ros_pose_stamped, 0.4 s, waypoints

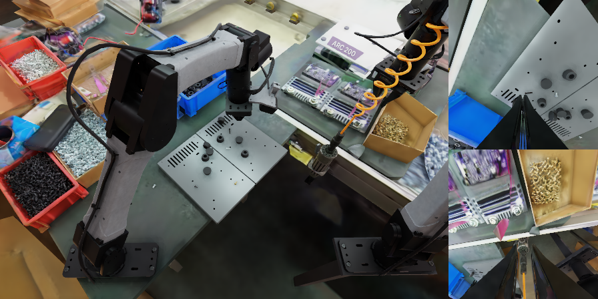R 350 -353 157, -1 1 -100, -81 -59 0, 23. L 365 8 80, 7 -8 -99, -99 8 -7, 4. Camera -91 62 614, 54 -1 -84, -2 -100 0
right_pose: {position: {x: 0.3499, y: -0.3525, z: 0.1567}, orientation: {x: -0.891, y: 0.454, z: 0.008, w: 0.002}}
right_gripper: {position: 0.0234}
left_pose: {position: {x: 0.3655, y: 0.0085, z: 0.0797}, orientation: {x: 0.677, y: -0.734, z: 0.051, w: 0.001}}
left_gripper: {position: 0.0042}

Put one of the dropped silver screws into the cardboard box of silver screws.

right_pose: {position: {x: 0.3314, y: -0.2085, z: 0.1445}, orientation: {x: -0.931, y: 0.366, z: 0.009, w: 0.001}}
right_gripper: {position: 0.0243}
left_pose: {position: {x: 0.3140, y: 0.1642, z: 0.1167}, orientation: {x: 0.789, y: -0.612, z: 0.056, w: 0.006}}
left_gripper: {position: 0.0000}
